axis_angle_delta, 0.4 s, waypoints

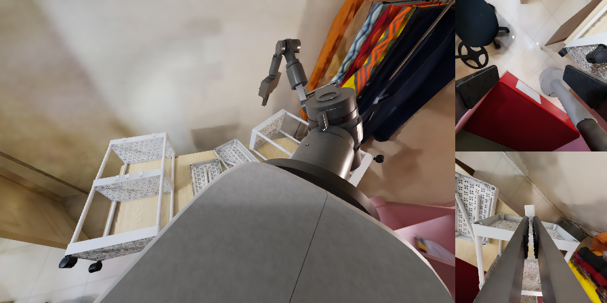R 368 -879 290, 8 -2 -100, 2 -100 2, 5. L 489 419 280, 5 -1 -100, 1 -100 1, 94. Base. Head -53 52. Camera 36 -49 843, 39 -51 -77, -80 -60 0

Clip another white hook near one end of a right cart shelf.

right position: -4.1 -9.0 -1.1; rotation: 0.05 -0.11 -0.99 9.6; gripper: 0.0
left position: 0.0 0.0 0.0
base: 0.0 0.0 0.0
